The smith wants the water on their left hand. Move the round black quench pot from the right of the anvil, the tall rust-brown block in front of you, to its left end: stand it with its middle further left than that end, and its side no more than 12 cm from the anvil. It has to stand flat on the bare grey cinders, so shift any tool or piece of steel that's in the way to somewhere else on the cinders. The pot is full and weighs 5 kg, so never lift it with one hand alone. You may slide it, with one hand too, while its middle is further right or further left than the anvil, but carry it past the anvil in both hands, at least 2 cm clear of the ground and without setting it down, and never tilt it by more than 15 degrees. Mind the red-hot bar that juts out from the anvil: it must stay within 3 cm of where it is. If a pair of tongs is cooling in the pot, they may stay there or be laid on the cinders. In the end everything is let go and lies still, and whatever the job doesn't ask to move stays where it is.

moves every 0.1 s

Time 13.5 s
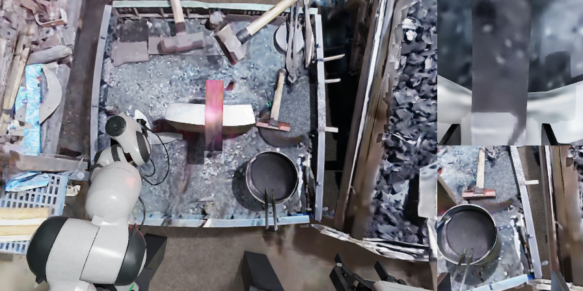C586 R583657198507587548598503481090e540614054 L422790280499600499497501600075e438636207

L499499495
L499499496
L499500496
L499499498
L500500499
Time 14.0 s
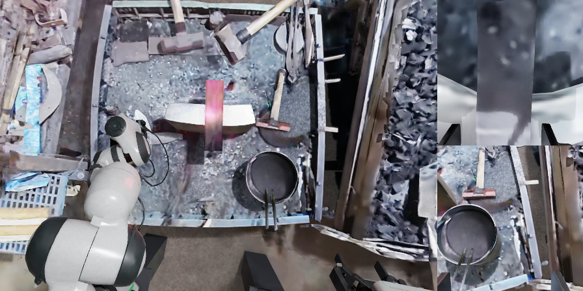C586 R583657198507587548598503481090e540614054 L421790279498600498497502600075e438636207

hold
hold
hold
R497506501498500500460 L500500500500500500460
R493511502497500500460 L500500500500500500460
R487520504493500501460 L500500500500500500460
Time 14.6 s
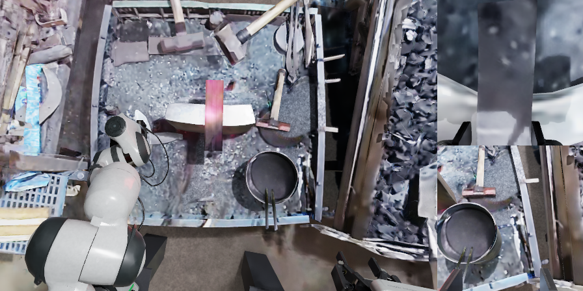C586 R583658198507588547598502482065e540613055 L421790279498600498497502600055e438636206

R482527506490499502460 L500500500500500500460
R478532508487500503469 L501500500500500500460
R475534509485500504479 L501500500500500500460
R474534509483500504494 L501494501500500500460
R474532510482500504500 L501488501
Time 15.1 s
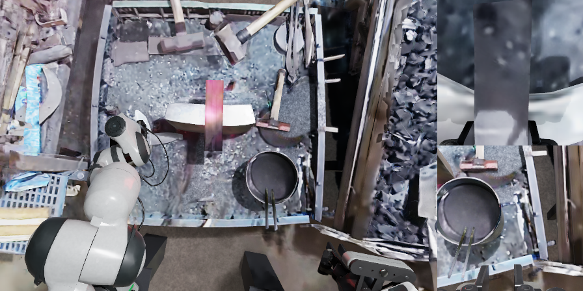C586 R576671200506594532598500483026e542606062 L421790279498600498497502600051e438635206

R475528510482500505500 L504477499
R476525511482500505500 L506467498
R476524511482500505500 L519461491
R476524511482500505500 L531460484
R476525511482500505500 L542470476501499499490
